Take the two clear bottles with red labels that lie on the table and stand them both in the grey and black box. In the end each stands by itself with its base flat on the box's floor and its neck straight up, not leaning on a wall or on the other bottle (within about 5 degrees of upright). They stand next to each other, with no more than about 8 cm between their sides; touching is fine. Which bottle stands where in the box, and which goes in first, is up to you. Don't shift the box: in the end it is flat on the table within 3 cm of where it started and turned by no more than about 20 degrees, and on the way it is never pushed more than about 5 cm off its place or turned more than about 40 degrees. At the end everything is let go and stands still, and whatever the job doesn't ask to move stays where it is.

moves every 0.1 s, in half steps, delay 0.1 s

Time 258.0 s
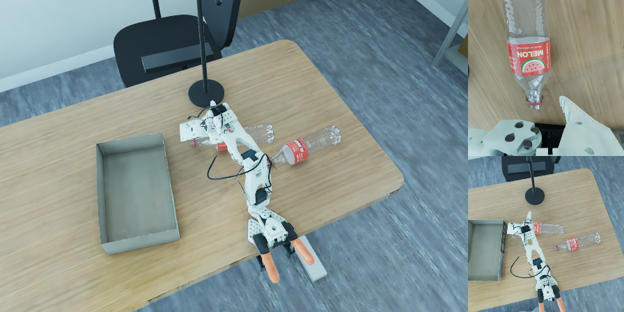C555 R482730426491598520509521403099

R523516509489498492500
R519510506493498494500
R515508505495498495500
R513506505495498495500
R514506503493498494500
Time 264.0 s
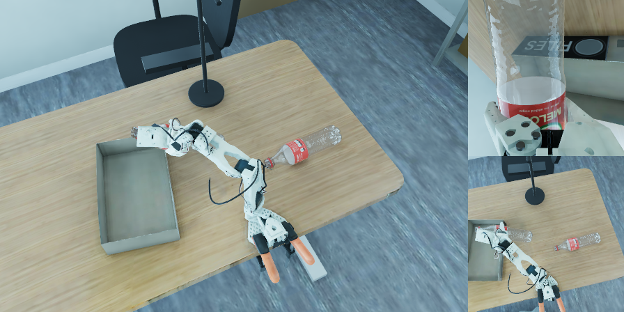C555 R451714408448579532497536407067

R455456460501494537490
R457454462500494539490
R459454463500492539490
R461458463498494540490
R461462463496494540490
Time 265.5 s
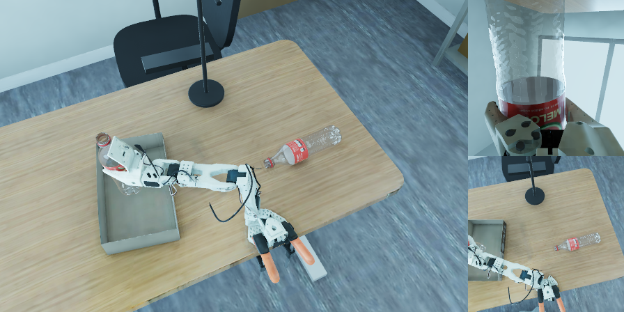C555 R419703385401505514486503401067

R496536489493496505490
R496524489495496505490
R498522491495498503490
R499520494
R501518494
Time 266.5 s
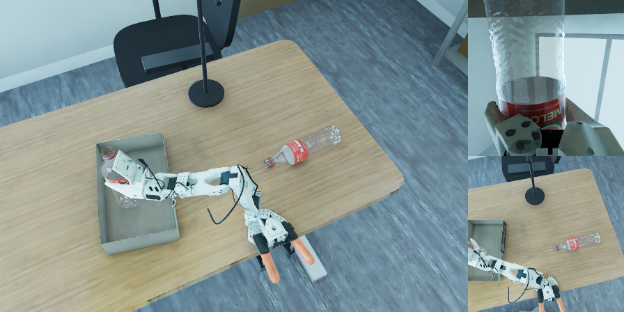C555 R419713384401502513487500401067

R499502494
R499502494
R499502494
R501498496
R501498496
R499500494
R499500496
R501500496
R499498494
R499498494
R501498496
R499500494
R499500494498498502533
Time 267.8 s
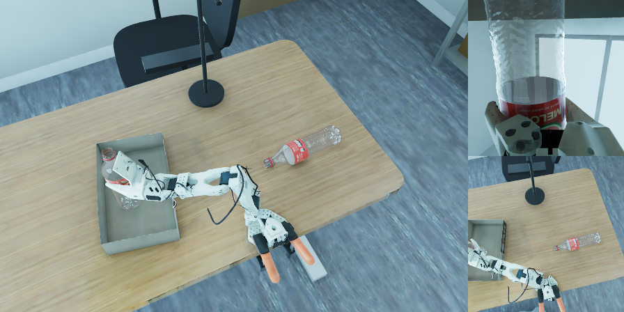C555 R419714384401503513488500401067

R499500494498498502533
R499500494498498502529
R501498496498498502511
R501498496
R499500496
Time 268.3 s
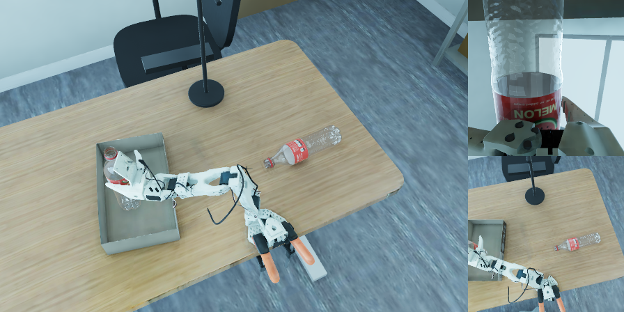C555 R419714384401503512488500401099

R499502494
R501498496
R500496488
R502498480498494502500
R523496476496494499500
R544492476496494497500
R545498460500488488500
R540506445501482476500
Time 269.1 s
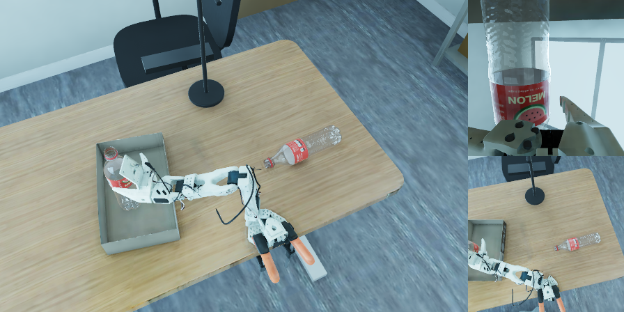C555 R425713378401507508492500400099

R535516442503480468500
R529516447506482469500
R530518455509482467500
R530520463511484466500
R535516481513488466500
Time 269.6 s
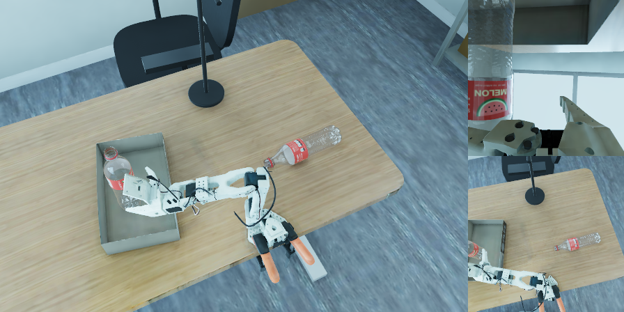C555 R433718366408538495508505400099

R538514492515490468500
R541508510516494471500
R544510523517498469500
R547508538516504471500
R549506551518506471500
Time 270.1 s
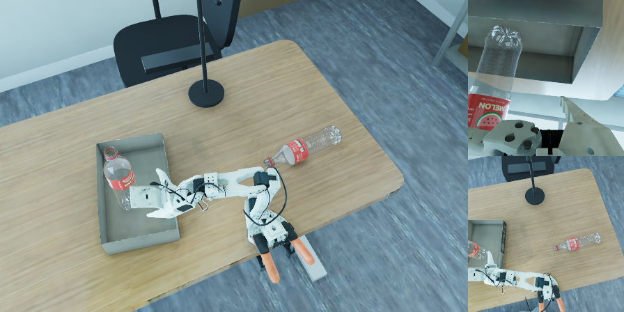C555 R444723368423563497516515402099

R530502533511504484500
R528502530510504484500
R544508542514504474500
R533502536510506484500
R536500534510504484500
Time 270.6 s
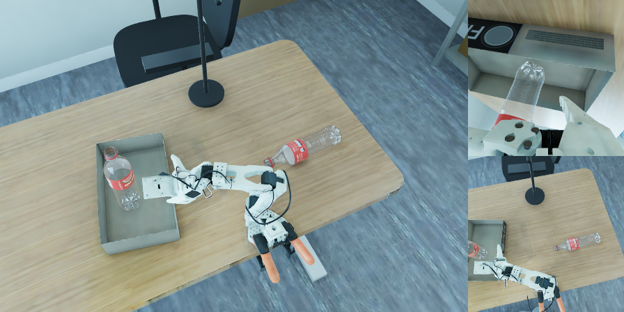C555 R454725379438578508517524404099

R550504543512502474500
R540502535508504479500
R538500532508502481500
R549500541509500475500
R543500538506502481500
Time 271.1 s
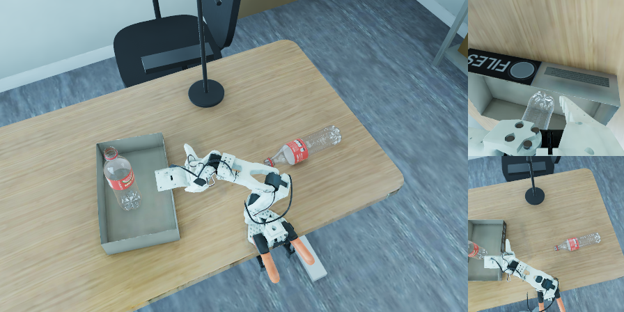C555 R465726388456588516522528406099

R546498536506502483500
R555498540507502477500
R555498542504502478500
R555498540504502480500
R557498540504502482500
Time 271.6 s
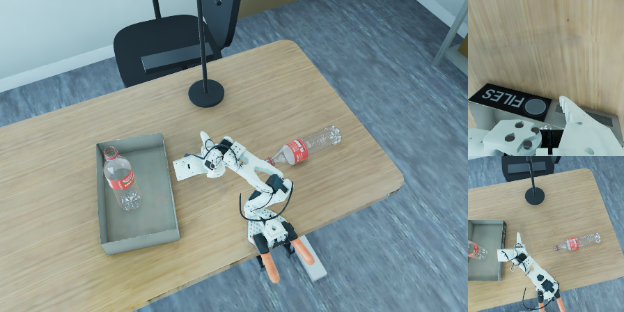C555 R480726399477595521528527408099

R554498536501502484500
R556498534499500484500
R560498535499500484500
R554498527499502487500
R554500524497502487500
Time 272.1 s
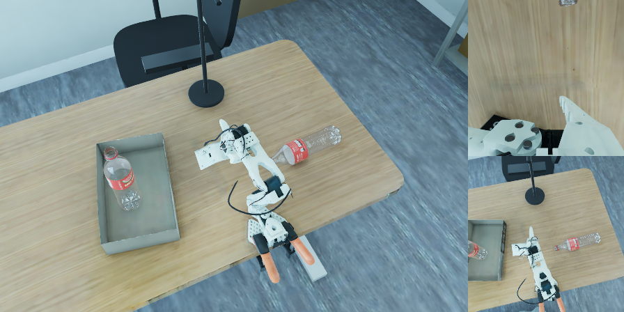C555 R495726408490597523533525409099

R562500527495500487500
R554500524496500489500
R555502520496500491500
R563502519494498491500
R558502516493500493500
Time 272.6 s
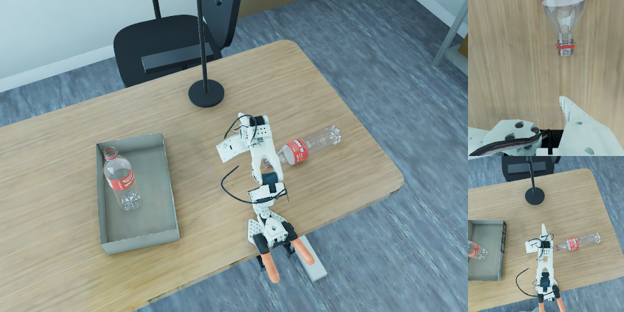C555 R508726414499598519537518409099

R558502514495500493500
R567504514493498493500
R567504512495500495500
R566506508495500495500
R564508505493498496500
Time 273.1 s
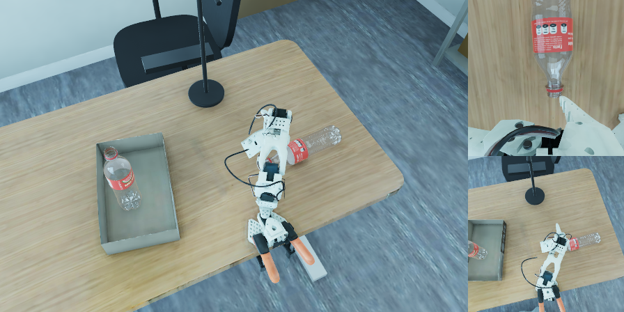C555 R525727417506599515540511409099

R560508506493498496500
R546506503
R531514498494500501500
R523518499489498504500
R520516500491498502500
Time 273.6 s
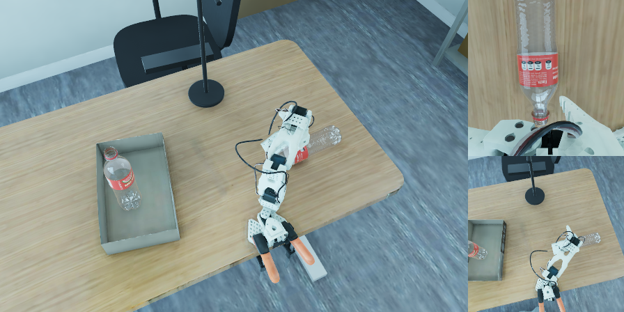C555 R537729418507599509542505410099

R516514499493500503500
R512512500495500503500
R512510500496498501500
R513510499496498501500
R512510500496500501500
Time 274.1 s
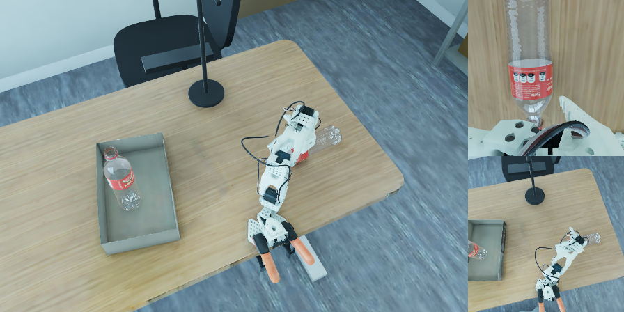C555 R541733418504600503544500410099

R512508500498500502500
R506504499
hold
hold
hold
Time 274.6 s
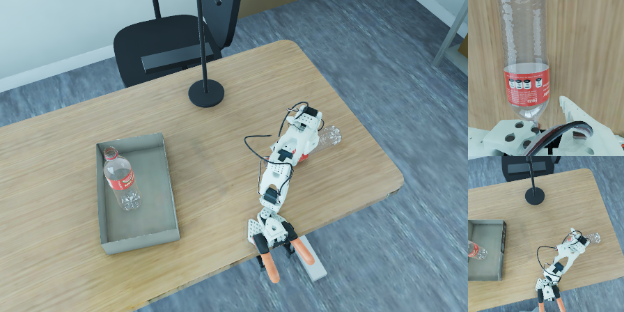C555 R542734418504600501544499410099

R502530502498500502500
R503560505495500503500
R500548500493500505500
R498542500
R498554502
R494548501
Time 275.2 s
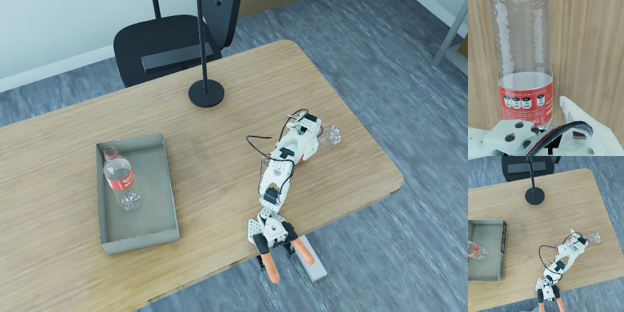C555 R543744419503600500544499410099

R493534505
R494522507500500500491
R493516507500500500491
R495510505500502500460
R496506501498502502460
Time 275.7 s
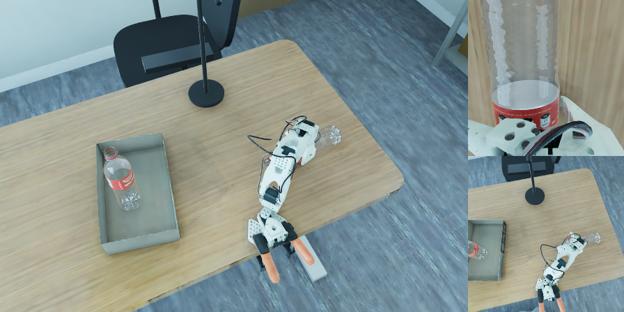C555 R543751421503600500544498410086

R496502499498502502460
R496504497498502502460
R498506498498502502460
R498506498498502502460
R496492497
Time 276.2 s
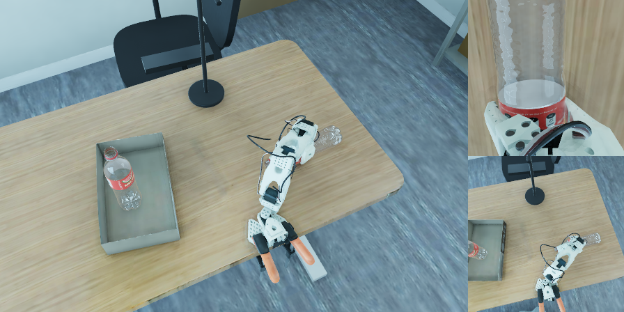C555 R543751421503600500545499411067

R496480497
R498466498
R500456502
R501450504
R500452502
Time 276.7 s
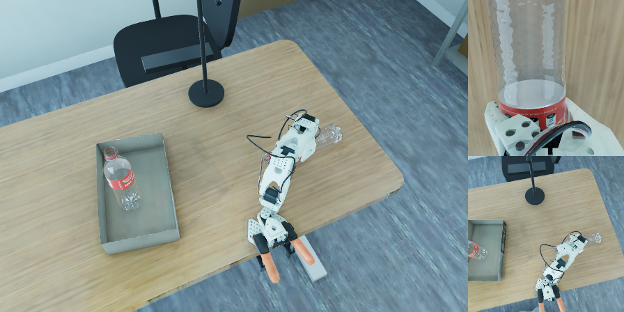C555 R542743420501600496545496411067

R500472502
R500492502
hold
hold
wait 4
R472488508505506497490
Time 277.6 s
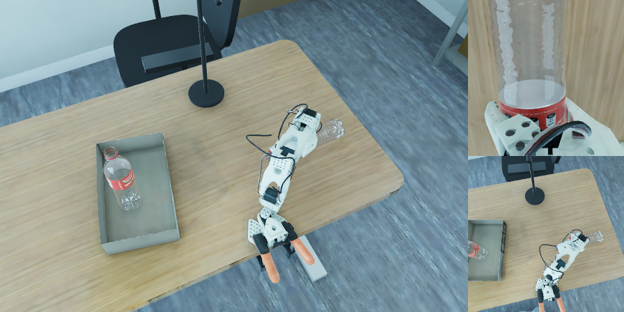C555 R542740420501600497544497410067

R446478515507510497490
R449484510504504499490
R448488504504504501490
R438486505506508501490
R429484508506506501490
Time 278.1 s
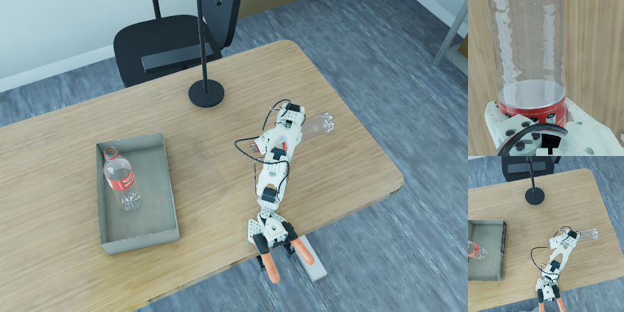C555 R529734424504600506535504406067

R430484502508508502490
R429484498507508504490
R431486498507506504490
R432486494509506506490
R430484492511506508490
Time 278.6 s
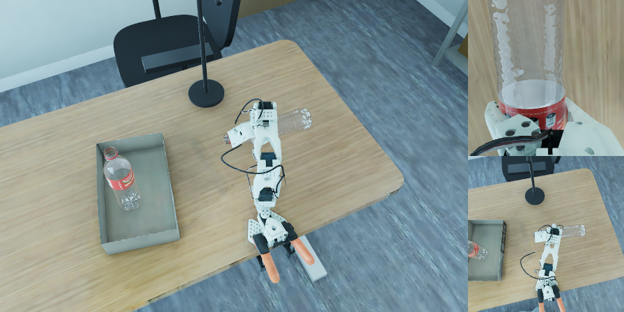C555 R513730425502599514526513404067

R432484492511506508490
R433486490510506510490
R431484488512504513490
R429482487511504515490
R458490495508502510490
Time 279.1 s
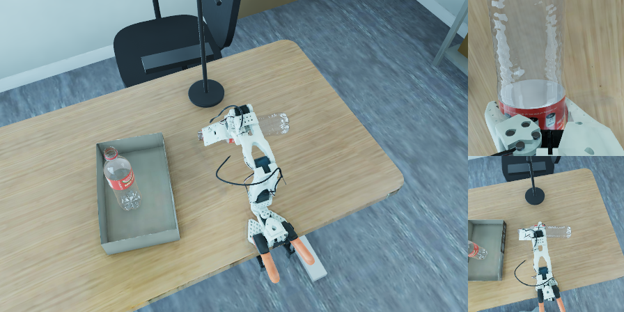C555 R493725421493597522516523404067

R457488493508502512490
R441482488510506519490
R428478485514502523490
R457486493509502516490
R457484491507502516490
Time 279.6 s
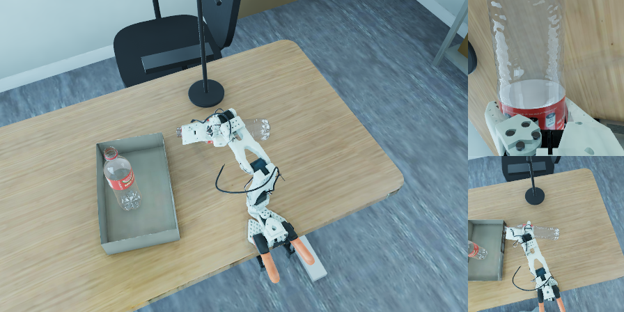C555 R482722419482594529509531405067

R442478486509504526490
R440480484509500524490
R442482482505502526490
R434474482506504532490
R450482486505500524490
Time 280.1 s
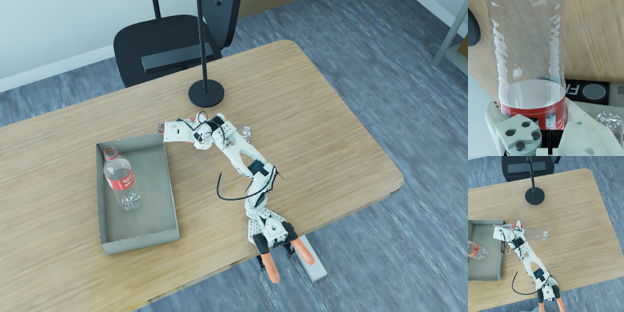C555 R468716415464586536496538407067

R451482488505500526490
R440474484503502533490
R458484487502500521490
R458482487501498523490
R442472484501500535490
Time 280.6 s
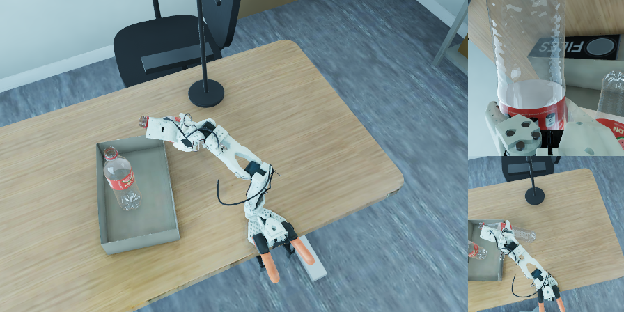C555 R456710412445574539486538409066

R435464478502498539490
R439466481500498539490
R442466482498498538490
R444466482498496538490
R448470485498498538490
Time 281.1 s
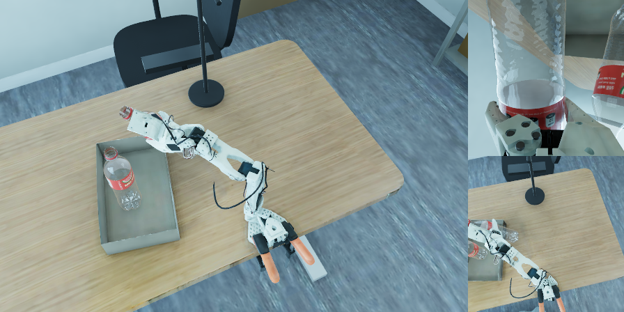C555 R441701407423550539473530408066

R449476487496498538490
R452486496494500538490
R456494503494500538490
R465510513493504535490
R470528518490504529490
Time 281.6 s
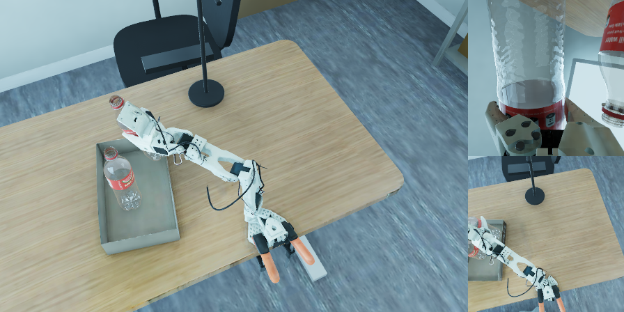C555 R430694407410519538464515408066

R479546524491506523490
R488552528494506521490
R495556524493506513490
R501552516494504507490
R502544509497502505490
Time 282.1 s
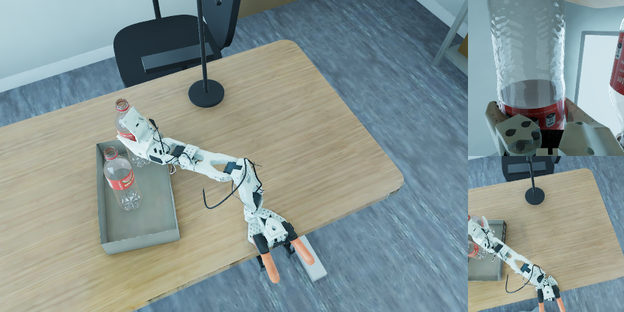C555 R425705411409501541459501409066

R502536509
R503530507
R503524505
R502526502
R502522502
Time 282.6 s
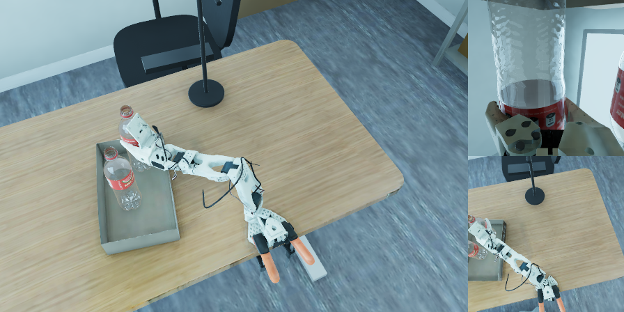C555 R425711412409500541459500409066

R504522503
R504522503
R504520503498500500490
R502514502
R502510502
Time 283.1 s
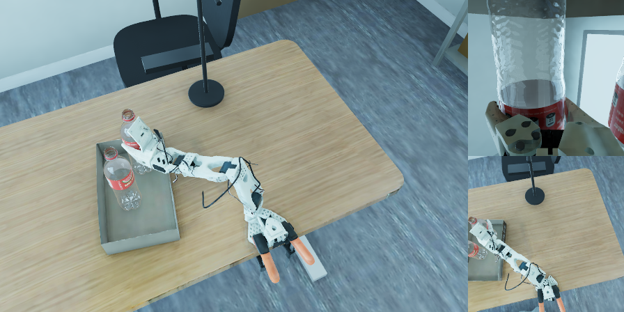C555 R425714412409500541459499409066

R502506502
R502506502
R502504502
R504506503
R502506502
R502506502
R502506502
R502506502
R502504502
R502504502
R502506502
R502506500500500500534
R502506500500500500534
R502506502500502500529
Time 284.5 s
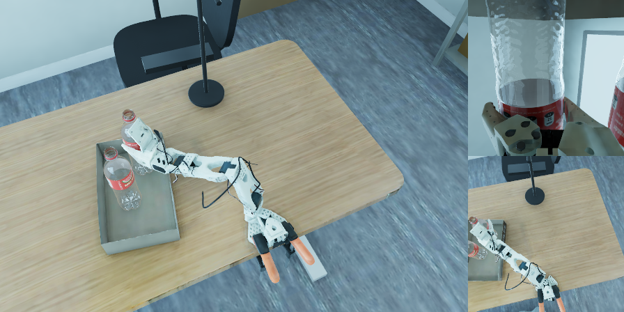C555 R425714412409500541459499409079

R502506502498502500511
R502506502
R502506502
R502508502
R502508502
R501504496500498498500
R500502488
R512504480498496498500
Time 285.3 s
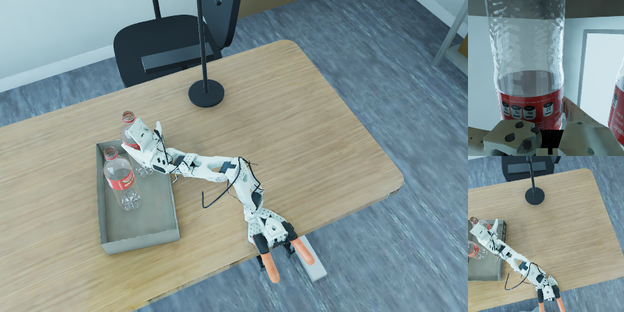C555 R425714412409500541459499409099

R527504477
R540492474
R548484473
R530490484
R524478484
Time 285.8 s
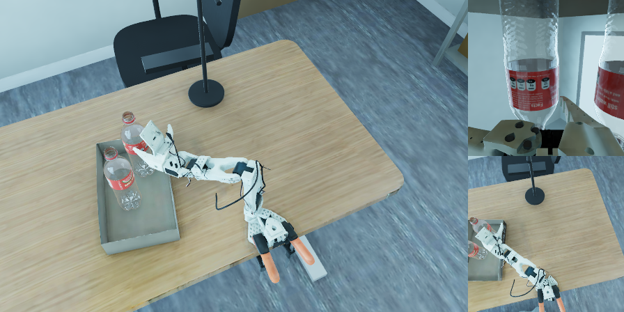C555 R434712408409501541459499409099

R533462480
R528452481
R521454488
R510476492
R501490496
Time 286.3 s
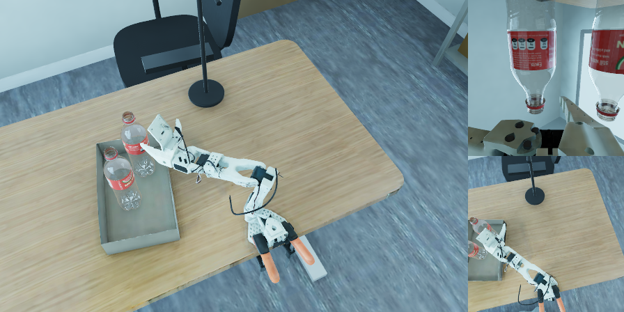C555 R441701404409501541459499409099

R498504498
R498504498
R498504498
R498504498
R498504498
